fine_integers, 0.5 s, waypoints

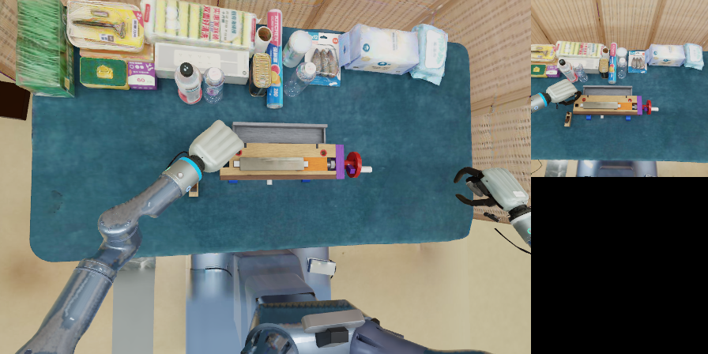R 348 -415 237, -7 59 -81, 100 9 -3, 29, tips -18 97 116, -36 120 140, -40 78 98, -55 78 85, -68 79 71. L 428 188 196, -17 -26 -95, 69 -72 7, 0, tips -8 101 105, 11 105 140, 17 79 86, 33 80 75, 51 81 71. Camera 352 246 948, 4 -20 -98, -1 -98 20
34830,-41541,23668,-17648,-19139,-5490,2868,-1752,9650,11616,-3565,11953,14025,-3969,7834,9846,-5453,7757,8457,-6831,7919,7076,42751,18834,19604,27315,10845,-3797,0,-834,10109,10482,1082,10539,14037,1670,7927,8640,3281,8022,7517,5119,8072,7051

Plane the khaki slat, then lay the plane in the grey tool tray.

34634,-42700,24078,-17612,-19415,-5505,3561,-1725,9688,11542,-3558,11870,14002,-3969,7834,9845,-5452,7757,8454,-6830,7919,7075,41265,28398,13018,24869,13776,-6090,0,-821,10099,10549,1082,10534,14034,1669,7927,8639,3281,8022,7516,5115,8073,7041
